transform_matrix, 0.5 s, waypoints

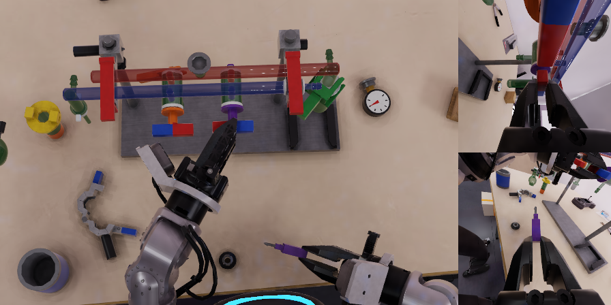R 176 -83 98, 43 84 -33, 89 -34 29, 11. L 332 10 184, 85 -53 2, -3 0 100, 11. Camera 82 29 927, 28 -2 -96, -6 -100 0
right matrix: -0.134 0.893 0.429 0.176 0.418 -0.341 0.842 -0.083 0.899 0.292 -0.328 0.098; gripper: 0.011
left matrix: 0.528 -0.026 0.849 0.332 0.849 0.005 -0.528 0.010 0.009 1.000 0.024 0.184; gripper: 0.011

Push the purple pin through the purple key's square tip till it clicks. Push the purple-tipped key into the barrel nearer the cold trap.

right matrix: -0.715 0.617 0.329 0.200 0.361 -0.076 0.929 -0.097 0.599 0.783 -0.168 0.169; gripper: 0.000
left matrix: 0.521 -0.025 0.853 0.332 0.854 0.004 -0.521 0.010 0.009 1.000 0.023 0.184; gripper: 0.000
